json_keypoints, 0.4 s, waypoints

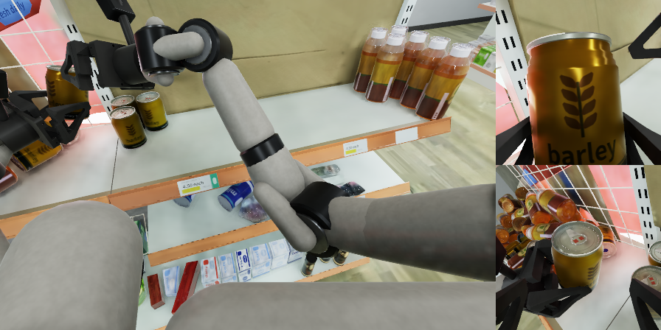R 482 340 227, 30 91 -28, 80 -40 -44, 89. L 492 416 168, 88 -47 1, -47 -88 -11, 67. Base. Camera 61 59 422, 70 1 -71, 0 -100 -2
{"right": {"points": [445.6, 230.8, 261.5, 437.8, 361.9, 251.3, 525.2, 318.3, 203.5]}, "left": {"points": [386.1, 472.2, 167.1, 471.4, 377.3, 163.4, 512.3, 453.8, 172.9]}, "base": [0.0, 0.0, 0.000]}

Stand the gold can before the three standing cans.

{"right": {"points": [456.0, 266.4, 245.1, 449.2, 397.5, 233.6, 536.0, 352.6, 185.7]}, "left": {"points": [386.3, 471.3, 165.9, 475.3, 383.5, 162.8, 508.7, 445.6, 170.1]}}
